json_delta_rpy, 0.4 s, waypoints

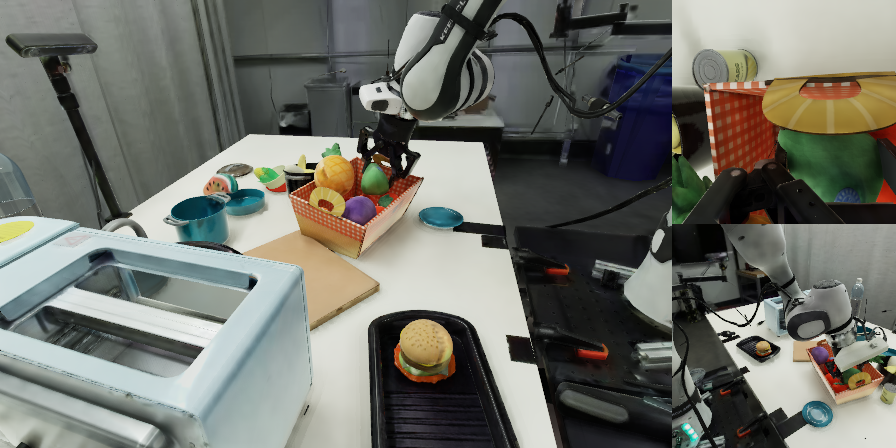R 513 -216 96, 30 -15 -94, -88 33 -33, 66. Camera 386 580 431, 24 -84 -49, -97 -26 -4

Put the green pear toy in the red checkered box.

{"arm": {"position": {"x": 19.6, "y": -4.7, "z": 1.6}, "rotation": {"roll": -0.3, "pitch": -2.2, "yaw": -0.2}, "grip": 0.29}}
